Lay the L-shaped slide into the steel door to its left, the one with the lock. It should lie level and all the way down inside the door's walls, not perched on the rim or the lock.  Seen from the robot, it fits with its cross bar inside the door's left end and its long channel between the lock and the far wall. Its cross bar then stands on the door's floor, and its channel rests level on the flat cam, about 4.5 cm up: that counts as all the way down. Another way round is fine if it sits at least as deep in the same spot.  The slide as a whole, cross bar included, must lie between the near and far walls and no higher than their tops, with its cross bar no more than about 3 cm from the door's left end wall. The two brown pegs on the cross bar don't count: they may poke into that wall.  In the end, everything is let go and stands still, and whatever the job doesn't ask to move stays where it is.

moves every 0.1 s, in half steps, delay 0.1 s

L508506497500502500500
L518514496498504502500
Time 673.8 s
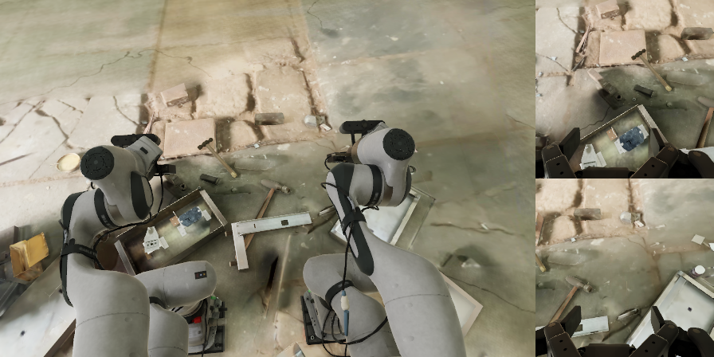C558 R566690389497585552600501504089e563649235 L408691376495586551600501508089e445646228

L543532489494512503500
L567548485492518505500
L602572477489532509500
L627590468485544512500
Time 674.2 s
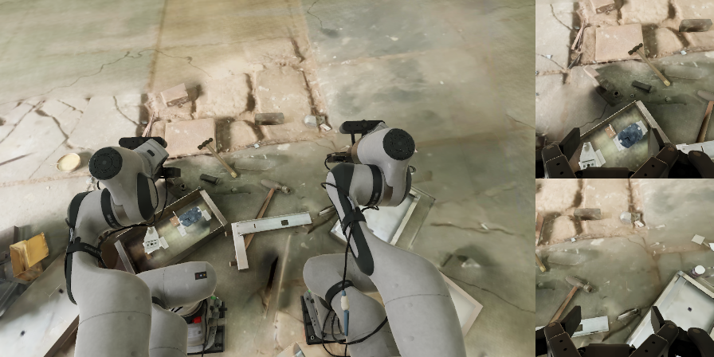C558 R566690389497585552600501504089e563649235 L414697376495588547600504502089e443646228

L643600463481556514493
L646604458477562514493
L640602459475566515483
L634600460476566517488
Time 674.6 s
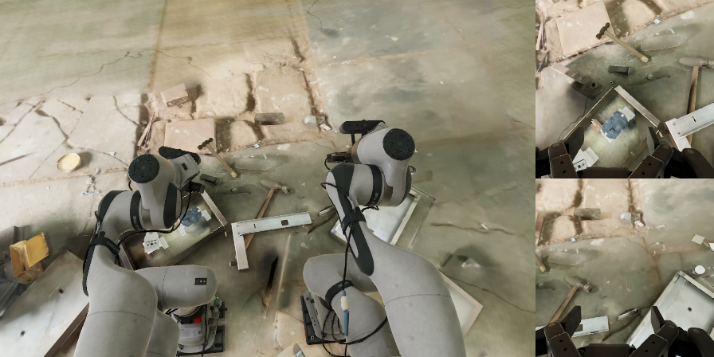C558 R566690389497585552600501504089e563649235 L434713371500593538595511472079e434646228

L627598464474566517476
L623598469472566517485
L622598475472568517472
L623602481472568517483
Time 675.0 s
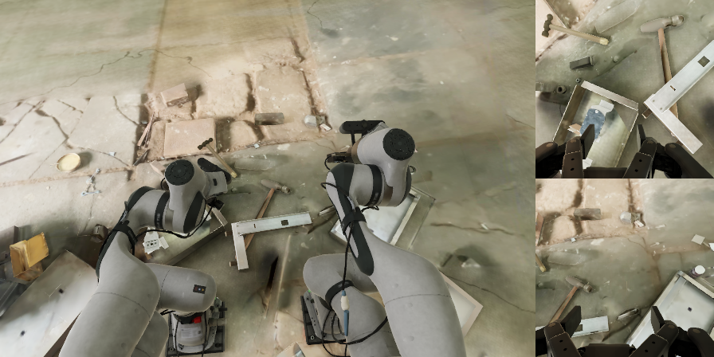C558 R566690389497585552600501504089e563649235 L453729364500597523577514438051e425637238

L627606481470568517476
L631608482470568517483
L637612483470566517490
L641620483469564515500
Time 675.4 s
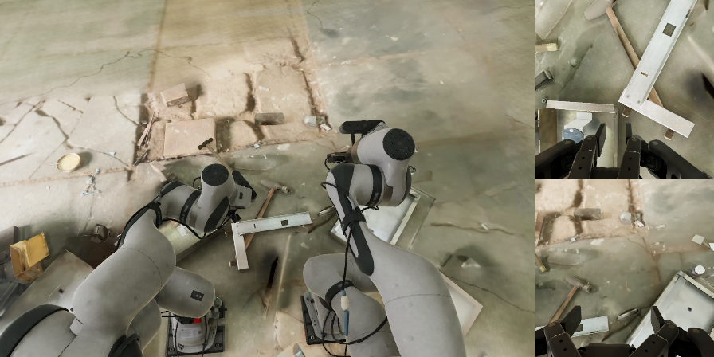C558 R566690389497585552600501504089e563649235 L469744360496599510551511415028e426625258

L633618486471556513500
L625616487473550513500
L606600493479540510500
L590586496485532508500
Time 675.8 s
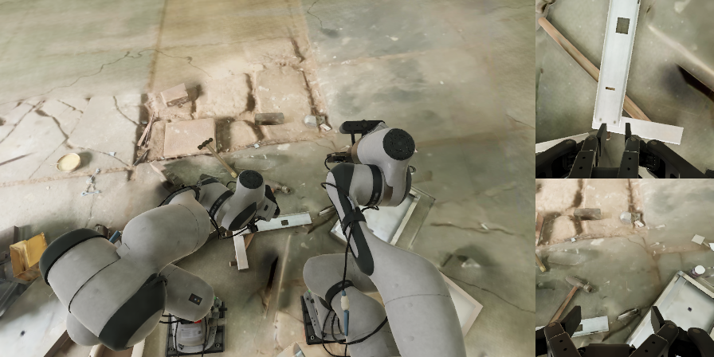C558 R566690389497585552600501504089e563649235 L484760357490599500529503404027e436619281

L568562501490520503500
L551542503494514503500
L535522504498508500500
L523508506
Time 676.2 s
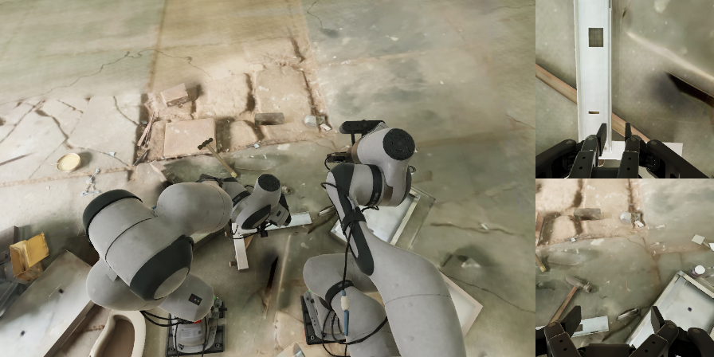C558 R566690389497585552600501504089e563649235 L490767357488599496521499402027e442618294

L517500506
L513496507
L513496505
L513496505
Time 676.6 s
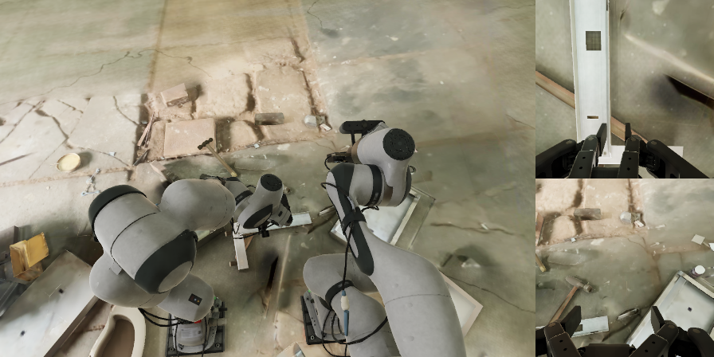C558 R566690389497585552600501504089e563649235 L490767357488599496521499402027e443618295

L510496503
L508498501
L504500500
hold
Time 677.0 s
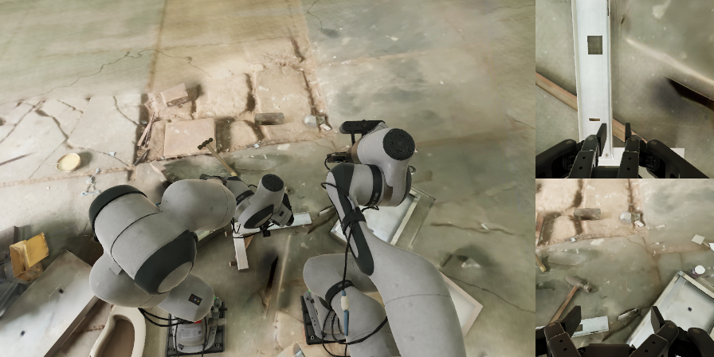C558 R566690389497585552600501504089e563649235 L492766357489599498520500402027e443618295

hold
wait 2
L490510505
L481518512498500502500
L472540517
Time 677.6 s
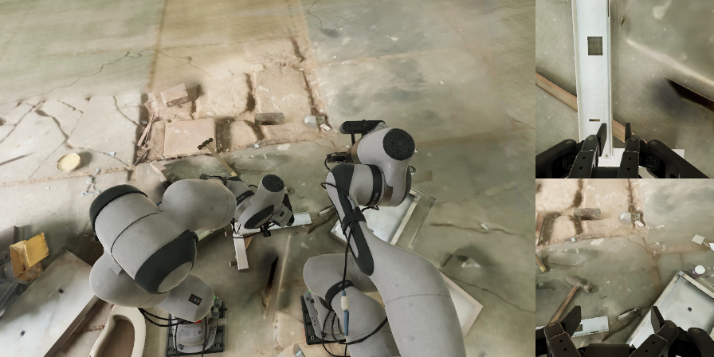C558 R566690389497585552600501504089e563649235 L492767357488599498520500402027e444619297

L462560522
L465568516
L473572507
L480558500
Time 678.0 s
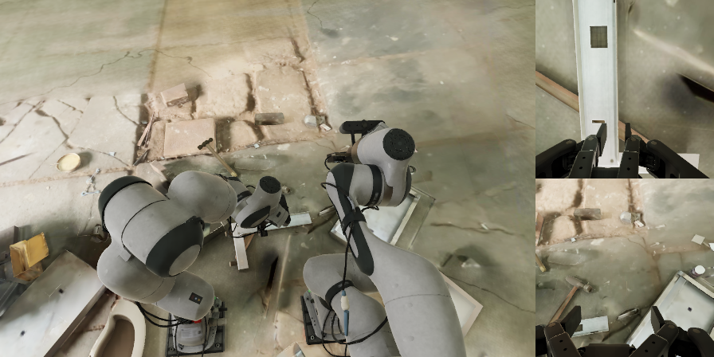C558 R566690389497585552600501504089e563649235 L488775360487599498520500402027e446620304

L486542499
L488524501
L490510503
L490502505
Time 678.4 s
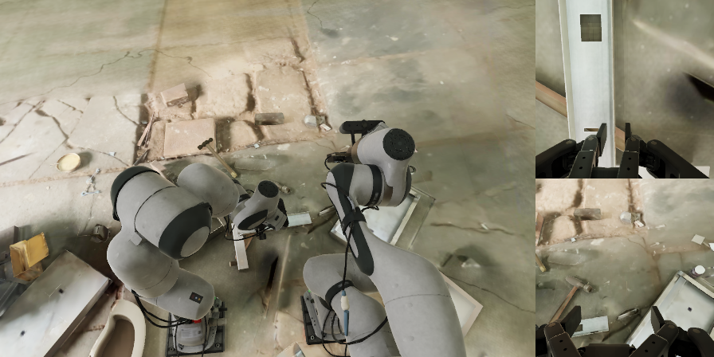C558 R566690389497585552600501504089e563649235 L487781359488599497520499402027e447622310

L491500507
L489500507500498500472
L489500507500498500472
L490500505500498500476
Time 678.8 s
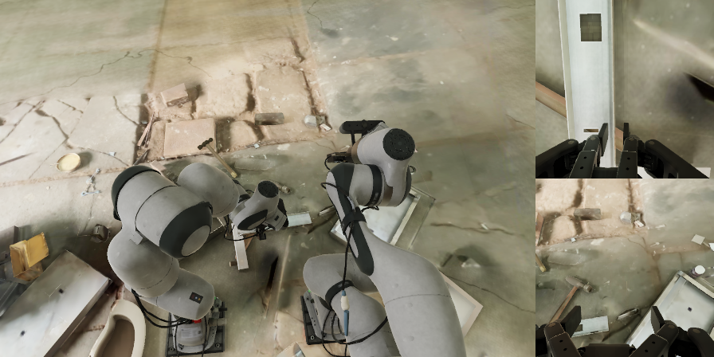C558 R566690389497585552600501504089e563649235 L487781359488599497521499402014e447622310

L492500503500500500486
hold
L496500500
L496492500
L496482500
L496458500
L496434500
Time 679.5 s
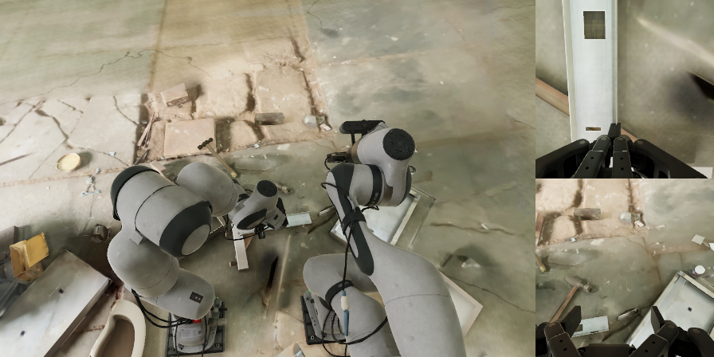C558 R566690389497585552600501504089e563649235 L486781360488599496521499402003e447621309

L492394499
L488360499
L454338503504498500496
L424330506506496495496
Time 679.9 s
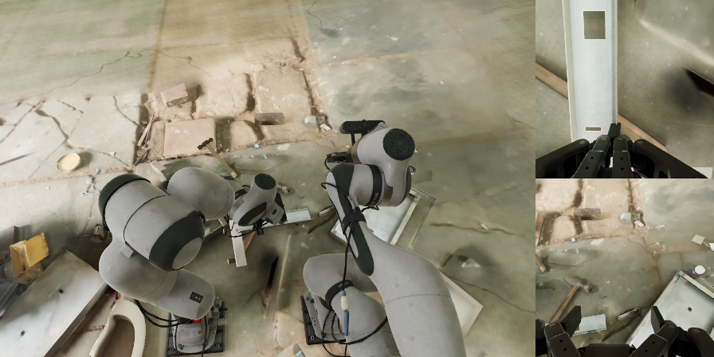C558 R566690389497585552600501504089e563649235 L483766362487599495523498403003e441619296

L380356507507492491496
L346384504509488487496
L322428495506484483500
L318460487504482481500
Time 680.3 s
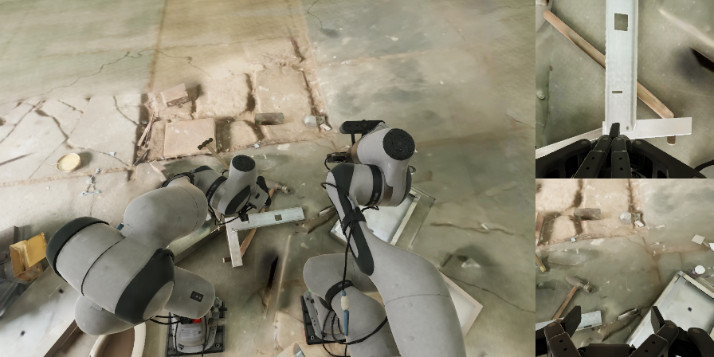C558 R566690389497585552600501504089e563649235 L460751368493600499531502405000e432619276

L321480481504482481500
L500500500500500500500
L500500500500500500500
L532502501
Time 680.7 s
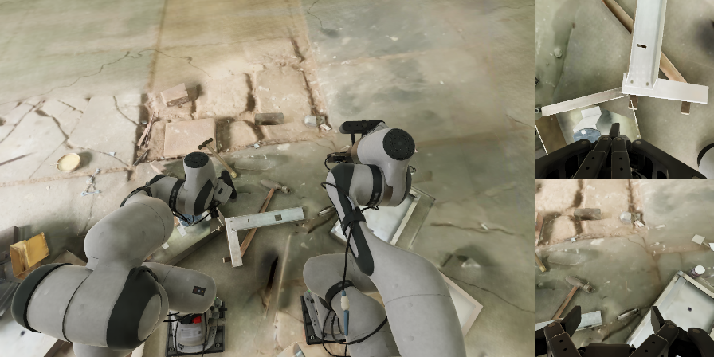C558 R566690389497585552600501504089e563649235 L447749368496600501535502406000e429620268

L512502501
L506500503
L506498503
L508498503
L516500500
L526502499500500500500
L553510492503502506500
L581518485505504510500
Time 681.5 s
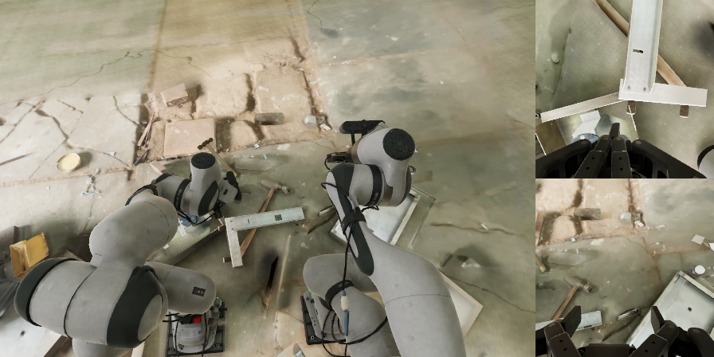C558 R566690389497585552600501504089e563649235 L451750368495600501535503406000e430620270

L614528476510510517518
L635538468515514525518
L637542465515514527524
L633544466515514527515
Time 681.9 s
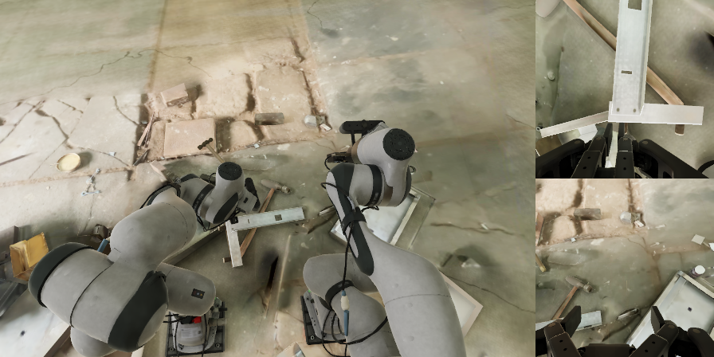C558 R566690389497585552600501504089e563649235 L468755364483598510527514405024e435619274

L612538476510510519506
L597534482507508513500
L569526489503504508500
L550520495
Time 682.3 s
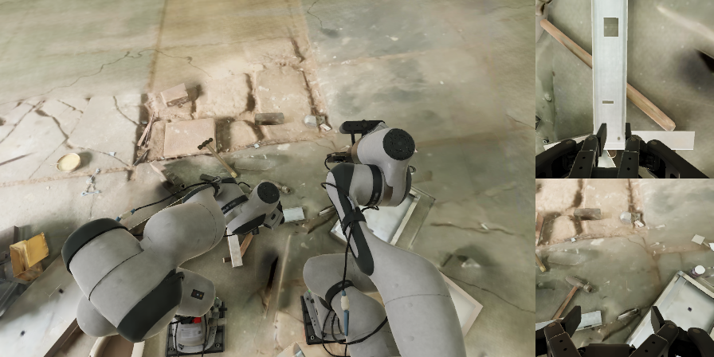C558 R566690389497585552600501504089e563649235 L482759360477596515522520405028e440618280

L528512499
L514506502
L506502503
L504500502
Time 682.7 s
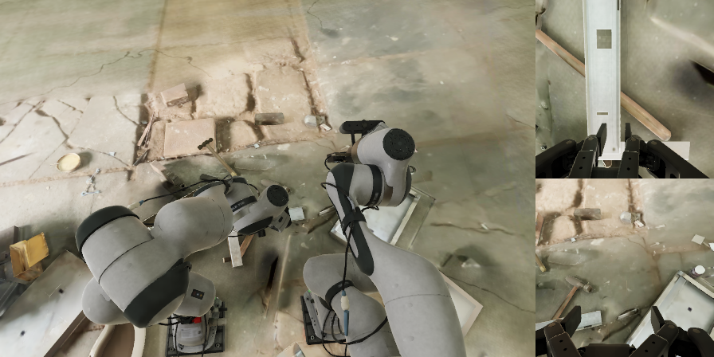C558 R566690389497585552600501504089e563649235 L484761360476596514522520404028e442618284

L504500500
L504500500
hold
hold
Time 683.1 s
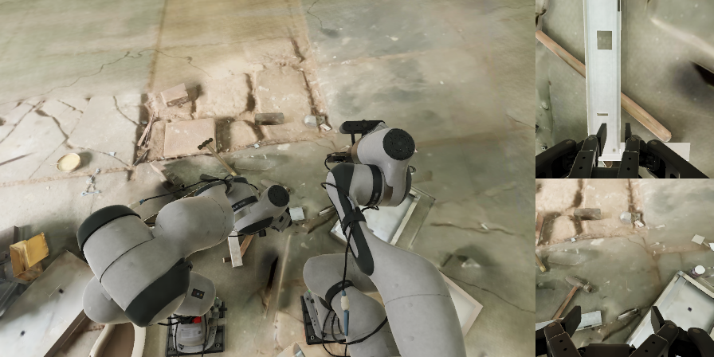C558 R566690389497585552600501504089e563649235 L485760360476596515522520405028e442618284

hold
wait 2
L494508499500500502500
L490516501
L484540504
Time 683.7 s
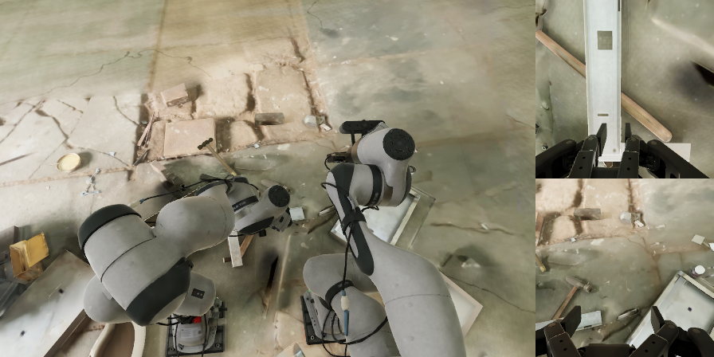C558 R566690389497585552600501504089e563649235 L484761361475596515521521405028e443618286

L483562506
L483572506
L484576502
L490562497
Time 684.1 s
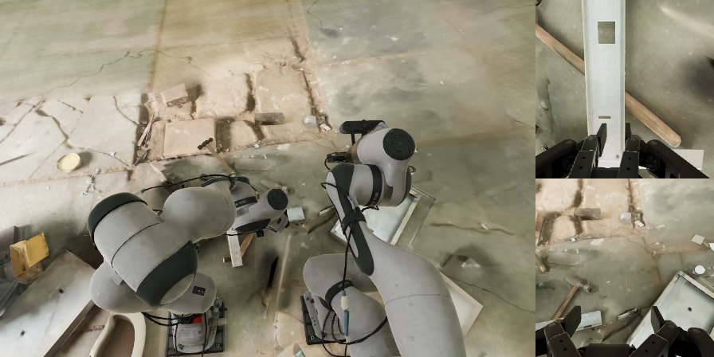C558 R566690389497585552600501504089e563649235 L481769363474595517521522405028e445619293

L495546494
L502528496
L506512499
L506504501
